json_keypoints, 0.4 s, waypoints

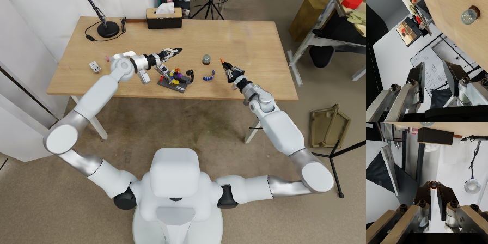R 607 -233 146, 87 50 -2, -50 86 -9, 11. L 612 -6 218, 58 -80 -16, 37 43 -82, 26. Camera -131 -18 877, 48 -1 -88, 0 -100 1
{"right": {"points": [503.3, -293.3, 148.3, 614.9, -246.6, 147.9, 599.7, -220.3, 145.1]}, "left": {"points": [542.7, 89.8, 237.2, 620.6, 3.6, 199.4, 603.6, -16.1, 236.9]}}

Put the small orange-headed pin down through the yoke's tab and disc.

{"right": {"points": [543.6, -231.9, 173.9, 632.7, -153.8, 195.5, 619.2, -139.7, 191.1]}, "left": {"points": [564.9, 54.0, 247.4, 643.5, -37.0, 226.2, 616.1, -56.5, 255.7]}}
